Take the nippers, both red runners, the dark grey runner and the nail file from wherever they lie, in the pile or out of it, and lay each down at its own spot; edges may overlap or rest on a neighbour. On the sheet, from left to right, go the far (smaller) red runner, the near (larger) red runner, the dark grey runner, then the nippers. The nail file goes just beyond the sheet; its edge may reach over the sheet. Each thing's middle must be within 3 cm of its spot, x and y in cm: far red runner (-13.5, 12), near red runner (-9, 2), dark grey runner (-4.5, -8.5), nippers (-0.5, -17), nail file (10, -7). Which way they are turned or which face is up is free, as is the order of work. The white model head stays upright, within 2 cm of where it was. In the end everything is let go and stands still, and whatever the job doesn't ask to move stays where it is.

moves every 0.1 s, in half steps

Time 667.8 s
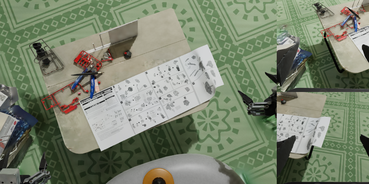C577 R580735311455559567583500555092e611702171 L427735262498558582600500502093e460680118

L506512516498506499495
L511524532498510499495
L520544562496520501485
L529560581492526500487e359530570
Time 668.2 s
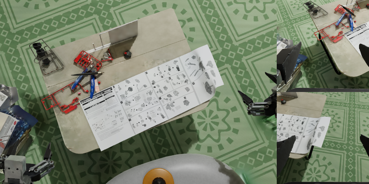C577 R580735311455559567583500555092e611702171 L431741272507560580600500491083e447685125

L531568594491530502479e344526593
L534576593491530502485
L531576596491530502479
L528576598491532504485e392524637
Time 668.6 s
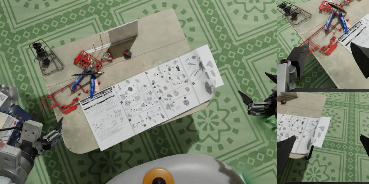C577 R580735311455559567583500555092e611702171 L439755292524564573595500468059e421692148

L528576598490532505478e413526644
L526578597490530505484
L528576591491528504480
L527572587493524502487
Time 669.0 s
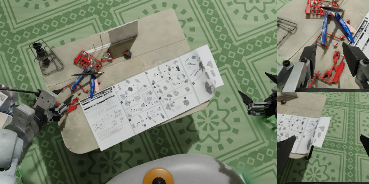C577 R580735311455559567583500555092e611702171 L446768309536569563586500450039e411700173

L522560567496514501492
L519550549
L510530524
L503510505
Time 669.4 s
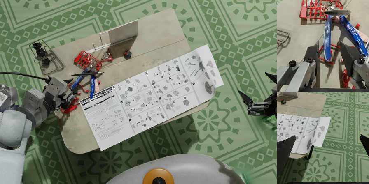C577 R580735311455559567583500555092e611702171 L450778319540570559583500444031e414707187

hold
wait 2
L505508512
L512516522
L517516521
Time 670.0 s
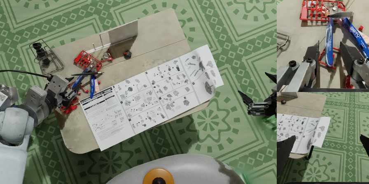C577 R580735311455559567583500555092e611702171 L451779322540570559583500444031e415708189

L511514513
L505510510
L505510510
L504506507500500500469
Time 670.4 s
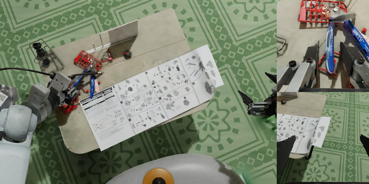C577 R580735311455559567583500555092e611702171 L452782324540570559583500444031e416710191

L503504503500500500469e494496505
L502502501500500500480e493494502
L498502499499500502489
L498500499499500502489
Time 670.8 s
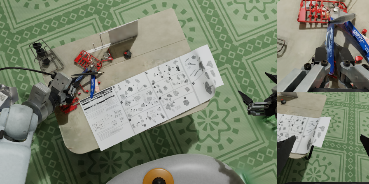C577 R580735311455559567583500555092e611702171 L453782324540570559583500444012e415709191

L500500500500500500489
L487494494
L474486488
L472482473
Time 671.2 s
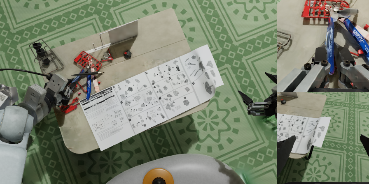C577 R580735311455559567583500555092e611702171 L449780322539570559583500445012e414707189

L482480462
L492486448
L497486445
L508484438
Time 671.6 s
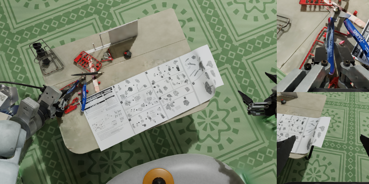C577 R580735311455559567583500555092e611702171 L446778311539570559583500445012e411701180

L514478437
L520468445
L523460455
L517472476e485468479
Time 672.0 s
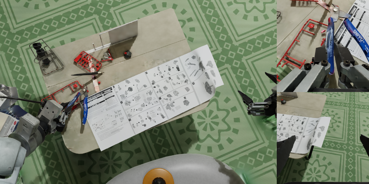C577 R580735311455559567583500555092e611702171 L449773301539570559583500445012e408695170

L510490493e490484497
hold
hold
L501496502
hold
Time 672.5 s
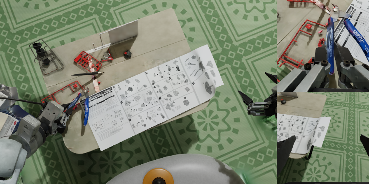C577 R580735311455559567583500555092e611702171 L450772300540570559583500444012e407693170

hold
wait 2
L524498505500496500490
L545494509500492500490
L592490514500490500490
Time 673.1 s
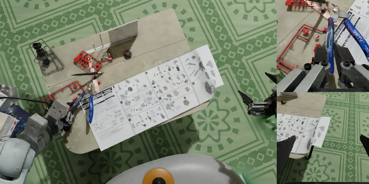C577 R580735311455559567583500555092e611702171 L455772302536571561586501449012e410697171

L613490520498488499490
L636484525501488496490
L630486527501486498490e541558545
L635490524499486498490e500526581
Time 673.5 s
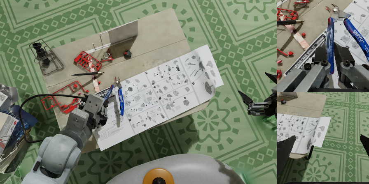C577 R580735311455559567583500555092e611702171 L480770307529571564591500459012e420710178

L630494525500486500490
L633498522500488500490
L636502520498488499490e550548600
L628502524498486501490e575554594
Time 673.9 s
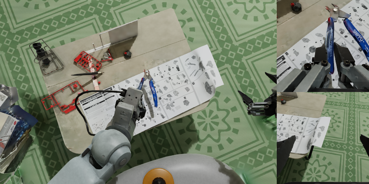C577 R580735311455559567583500555092e611702171 L505770313520572567596500471012e427718197

L628504524500486500490
L631508523498486499490
L626512519496486499490e627546557
L607522518498488499490e600526556
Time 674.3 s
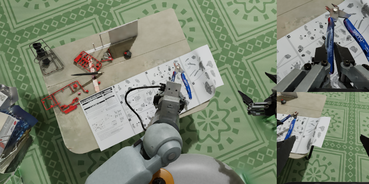C577 R580735311455559567583500555092e611702171 L531770318513572568598499481012e450729209

L582536517498488501490
L545550509497492503490
L522554502e502494530
L502546499e475486535
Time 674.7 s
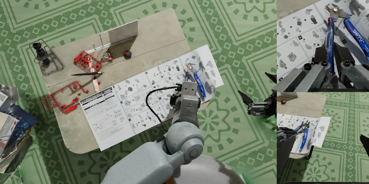C577 R580735311455559567583500555092e611702171 L541778319510573568599499486012e459730216

L496528501
L498514499500502500514
L501506498500502500514e491496508
L499500502500500500512
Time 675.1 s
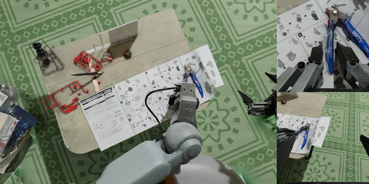C577 R580735311455559567583500555092e611702171 L540782319510573568599500486022e456729219

L502500501500500500505
hold
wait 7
L496476501
L493450502
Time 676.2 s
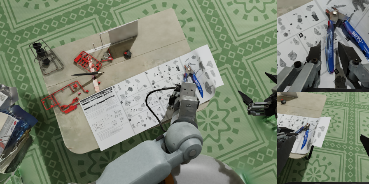C577 R580735311455559567583500555092e611702171 L540779319510573567599500486025e453727220

L467446513498518501500e428466540
L440458520493536502500e373434559
L403462534492548506508
L406464529488558505508
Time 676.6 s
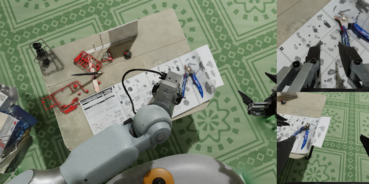C577 R580735311455559567583500555092e611702171 L531773321525577558592499462027e435717228

L385462538489556509510e340294600
L371462542492556514506e379288582
L365466542491556516508
L364472538491554516506
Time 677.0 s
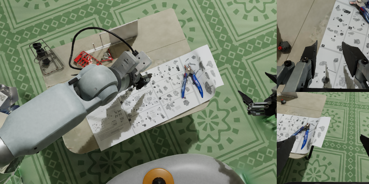C577 R580735311455559567583500555092e611702171 L507765327542584534563499423038e410675245

L361470541491558516509e482358541
L356468544493558519506e503374547
L356468546496558522509
L364468546496558520506
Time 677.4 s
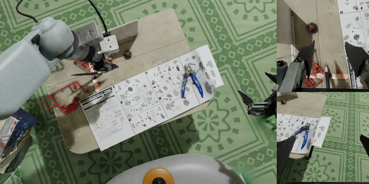C577 R580735311455559567583500555092e611702171 L481758333542590509522500402048e410653254

L367474543497556518508
L366474547501552519506
L389492537503548518507e538504536
L419508529504544514505e538518534
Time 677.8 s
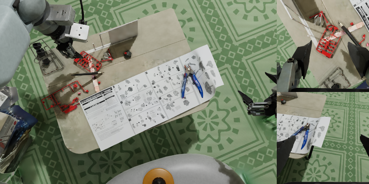C577 R580735311455559567583500555092e611702171 L458755340532595495481501402056e419649263

L454530516503542511507
L468544511502542513505
L484572504503542511507
L492594500505544512505
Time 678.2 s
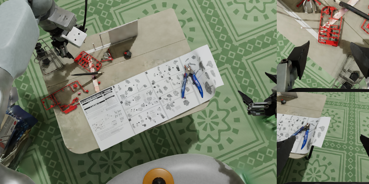C577 R580735311455559567583500555092e611702171 L453764342522597489453501412062e427654269

L495588496502524507500
L501570498
L491534502
L494510500
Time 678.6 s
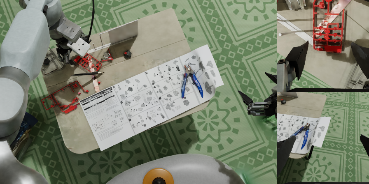C577 R580735311455559567583500555092e611702171 L453779341518598488444500417065e434663272

L498496506e497506497
L499498504
L502500501
hold
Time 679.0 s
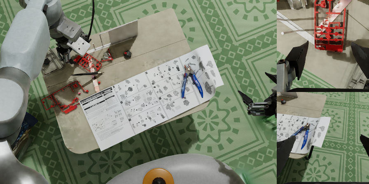C577 R580735311455559567583500555092e611702171 L453779342518598488444500417065e434664271

hold
hold
hold
hold
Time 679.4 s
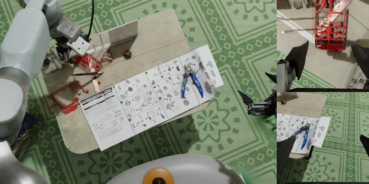C577 R580735311455559567583500555092e611702171 L453779342518598488444500417065e434664271

hold
hold
L498508499
L498516499
L502518501
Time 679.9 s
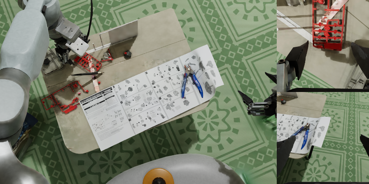C577 R580735311455559567583500555092e611702171 L452781342518598488445500417065e434665271

L506516502
L503508503500500500473
L502504501500500500473
L504500501500500500480
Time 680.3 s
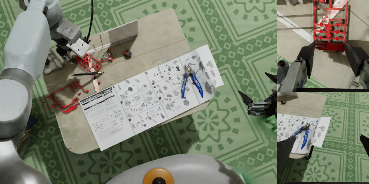C577 R580735311455559567583500555092e611702171 L452782342518598488445500417044e435666272

L504500501500500500493
L504500501500500500495
L504500501500500500495
L504500501500500500495
L498486501500500500505
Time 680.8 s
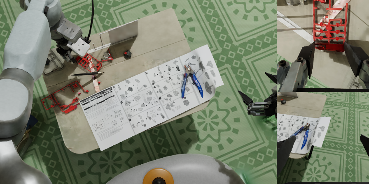C577 R580735311455559567583500555092e611702171 L452782342518598488445500417044e435666272

L493474502
L484458506
L479452507
L479452508e478484490
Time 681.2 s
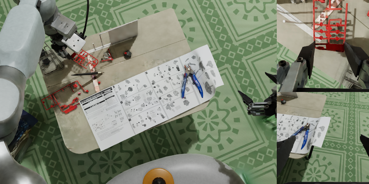C577 R580735311455559567583500555092e611702171 L450775343518598488445500417044e433662271

L481456507e480486490
L493476504
L499492502
hold
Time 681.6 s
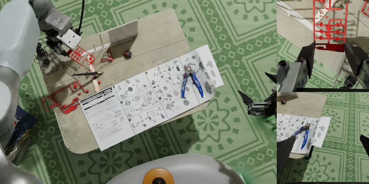C577 R580735311455559567583500555092e611702171 L447770343518598488445500417044e430660270

hold
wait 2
L515486492501496498500
L530472482501492498500
L555456460501486498500
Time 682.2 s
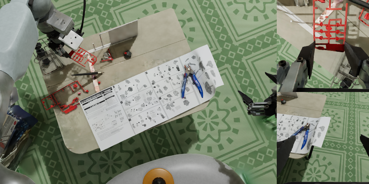C577 R580735311455559567583500555092e611702171 L450766341519598489450500413044e425657267

L577450441501480498500
L576470416499478498500
L571492400499478498500
L548518383499478498500
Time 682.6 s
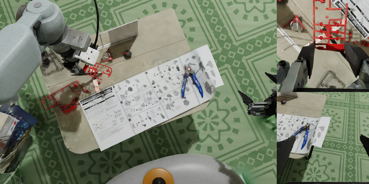C577 R580735311455559567583500555092e611702171 L463762325521598494468501405044e412651256

L537528378499478496500
L518534374499478498500
L507536373499480498500e442532406
L503542388499482498500e454540414
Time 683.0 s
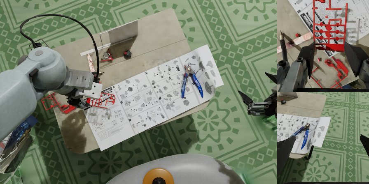C577 R580735311455559567583500555092e611702171 L464769301523597498485501401044e400654240

L504550406499482496500
L505550445499490498500
L500552471
L499538496
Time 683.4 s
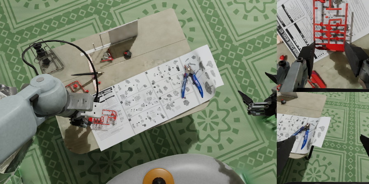C577 R580735311455559567583500555092e611702171 L465779290524597498492500400044e397659232

L499526498
L499512502502500501517
L499504502502502501517
L500502500500502500513
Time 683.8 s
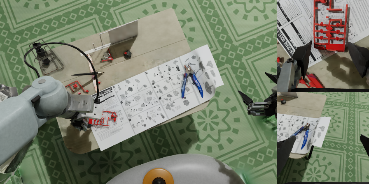C577 R580735311455559567583500555092e611702171 L464781290524597499491501400057e397661232

L500500500500500500505
hold
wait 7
L498480501
L496458501
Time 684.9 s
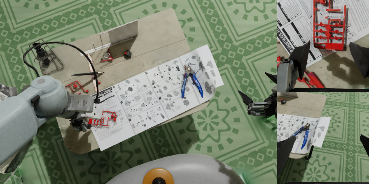C577 R580735311455559567583500555092e611702171 L464780290524597498491501400060e397660232

L474458509500488500500
L456468516499476502500
L420482525499462502500
L403488534501454502500
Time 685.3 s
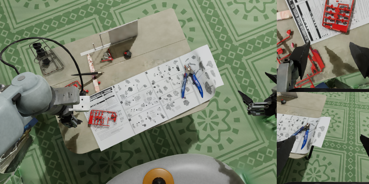C577 R580735311455559567583500555092e611702171 L453773294523597503512500401060e394657225

L385494538501448504500
L389494537499448502500e490512455
L401504532499452502500e493518467
L421516523499456502500
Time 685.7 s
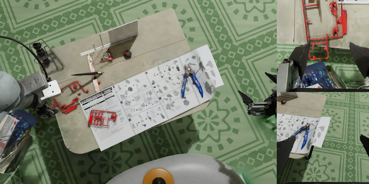C577 R580735311455559567583500555092e611702171 L434772300520598510543501410060e392658217

L452534513499476502500
L471544506
L491530504
L496510501
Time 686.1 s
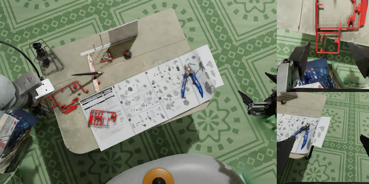C577 R580735311455559567583500555092e611702171 L428779302518598512552501415060e392661218

hold
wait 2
L501510502
L501518502
L500520500
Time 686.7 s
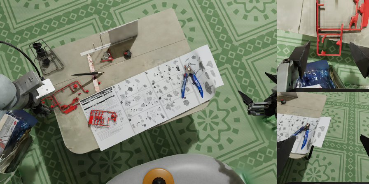C577 R580735311455559567583500555092e611702171 L428781303518598512552501415060e393662219

L500518500
L501512498500500500460
L501506498500502500460
L499502498500500500468
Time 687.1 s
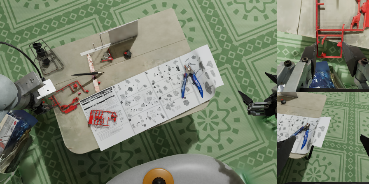C577 R580735311455559567583500555092e611702171 L428783303518598512552501415037e393663219

L499500498498500499482
L499500498498500499482
L498502499500500500482
L501488498
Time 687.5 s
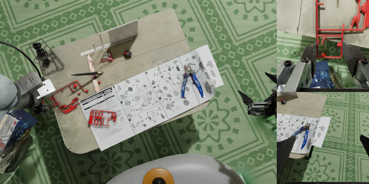C577 R580735311455559567583500555092e611702171 L428782303518598512552501415037e393662219

L499474496
L499466489
L499466481
L501460482e492470479
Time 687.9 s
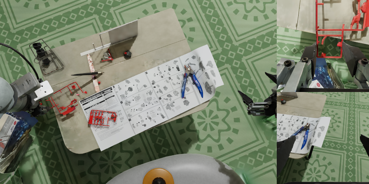C577 R580735311455559567583500555092e611702171 L428776300518598512552501415037e392660216

L501454488e493468481
L502470494
L501492496
L501500496
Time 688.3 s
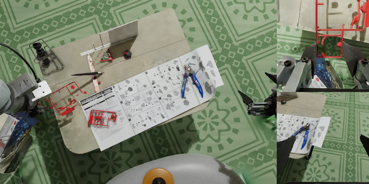C577 R580735311455559567583500555092e611702171 L428772299518598512552501415037e391656214

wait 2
L518496488500488500490
L537492481500476500490
L575484470501462498490
L598478462501448498490
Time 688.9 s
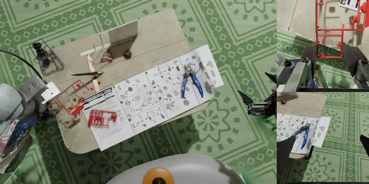C577 R580735311455559567583500555092e611702171 L438770297518597517568500427037e390652214

L603476446497436503490e517384570
L610480430494426505490e514442552
L622486429493420504490e520488562
L636490431491416504490e528520583
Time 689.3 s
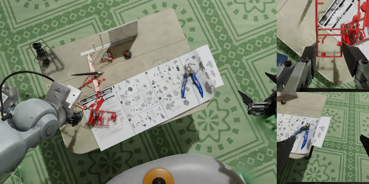C577 R580735311455559567583500555092e611702171 L456766293510597524592500460037e394644225

L644502441491416504490e545552613
L647510453489418503490e562578630
L646520469491424502490e582600634
L636522498497438497490
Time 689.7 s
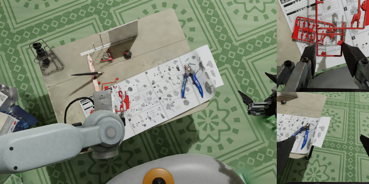C577 R580735311455559567583500555092e611702171 L483769287496598521599501516037e406658248

L601530512499446498490
L581536515500452500490
L547548509500472500490
L527554506500494500490
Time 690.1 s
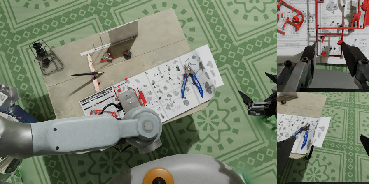C577 R580735311455559567583500555092e611702171 L498777289491598519591500541037e420671260

L505542504
L504528501
L499514504500498500516e506494508
L499506502500498500516e504490507
